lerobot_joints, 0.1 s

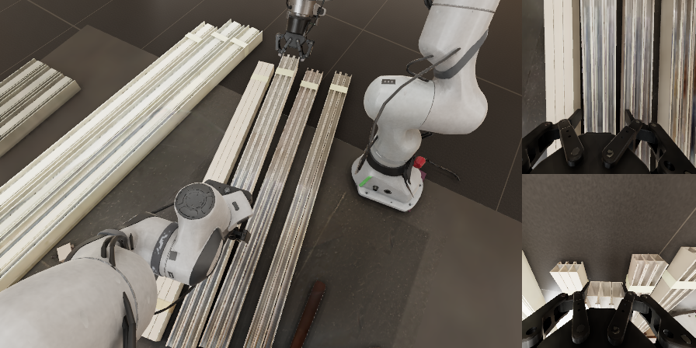R joints 111 -32 -142 -116 -2 122 43, 464 -663 73, -13 43 -89, -96 -28 0, 64. L joints -28 18 -29 -138 20 161 -1, 261 -9 62, 4 -13 -99, -96 -28 0, 88. Camera 39 135 886, 27 -38 -88, -82 -57 0
{"right_j1.pos": 111.3, "right_j2.pos": -32.5, "right_j3.pos": -142.0, "right_j4.pos": -115.7, "right_j5.pos": -2.0, "right_j6.pos": 121.6, "right_j7.pos": 42.9, "right_grip.pos": 72, "left_j1.pos": -28.3, "left_j2.pos": 18.5, "left_j3.pos": -28.6, "left_j4.pos": -138.4, "left_j5.pos": 20.1, "left_j6.pos": 161.1, "left_j7.pos": -0.9, "left_grip.pos": 100}

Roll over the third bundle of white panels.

{"right_j1.pos": 111.3, "right_j2.pos": -33.0, "right_j3.pos": -141.9, "right_j4.pos": -115.4, "right_j5.pos": -1.9, "right_j6.pos": 121.3, "right_j7.pos": 42.6, "right_grip.pos": 27, "left_j1.pos": -28.3, "left_j2.pos": 18.5, "left_j3.pos": -28.7, "left_j4.pos": -138.3, "left_j5.pos": 20.1, "left_j6.pos": 161.0, "left_j7.pos": -0.9, "left_grip.pos": 99}
